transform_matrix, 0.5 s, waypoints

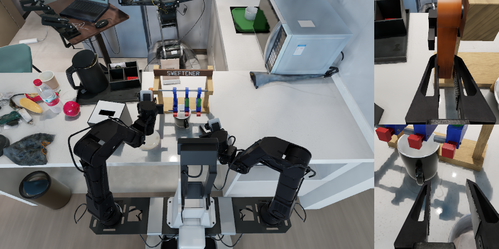R 311 -58 151, 90 32 -31, 34 -94 0, 34. L 430 170 187, 97 -1 -25, 0 -100 1, 14. Camera -172 32 904, 55 -2 -84, -1 -100 1
right matrix: 0.287 0.338 0.896 0.311 0.105 -0.941 0.322 -0.058 0.952 0.002 -0.305 0.151; gripper: 0.034
left matrix: 0.252 -0.003 0.968 0.430 0.009 -1.000 -0.006 0.170 0.968 0.011 -0.252 0.187; gripper: 0.014

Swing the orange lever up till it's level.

right matrix: 0.287 0.337 0.897 0.311 0.105 -0.941 0.321 -0.057 0.952 0.002 -0.305 0.151
left matrix: 0.580 -0.001 0.814 0.399 0.012 -1.000 -0.010 0.171 0.814 0.016 -0.580 0.211; gripper: 0.010
